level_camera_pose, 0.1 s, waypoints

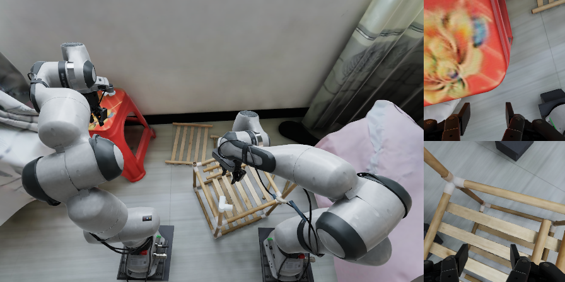R 93 961 415, -16 93 -34, -64 17 75, 59. L -516 817 625, -9 97 -24, 93 0 -36, 51. Camera 1345, 1 84 54, 100 -2 0
R523740354484593466436517575059 L371704406491597476593500464051

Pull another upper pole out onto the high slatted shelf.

R522735345474583450427517566060 L381708401491597476594500466046
